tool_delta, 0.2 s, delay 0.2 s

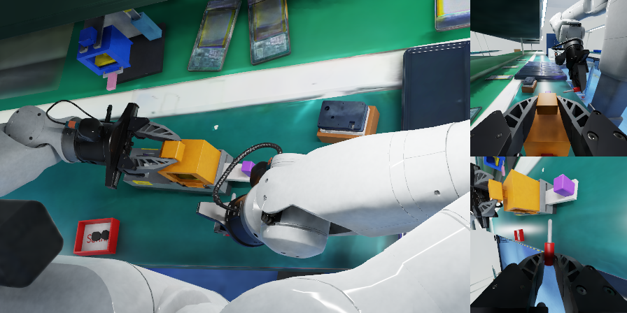R -376 731 240, -70 69 17, 68 72 -16, 15. L -457 687 374, 95 21 -22, -23 0 -97, 30. Camera 817, -41 82 41, 89 45 0

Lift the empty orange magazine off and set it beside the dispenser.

R500500500500500500485 L523500496500500500470
